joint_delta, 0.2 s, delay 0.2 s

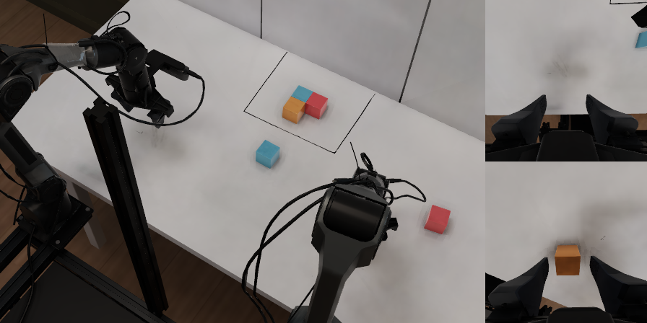R joints 9 100 -46 -1 39 -28, 262 -265 39, -2 0 -100, 61 -79 -1, 73. L joints -15 83 -53 3 58 -15, 255 243 135, 7 -1 -100, -2 -100 1, 72. Camera -371 -396 1270, 47 29 -84, 53 -85 0

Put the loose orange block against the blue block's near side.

R502522514499467509499 L500500500500500500501
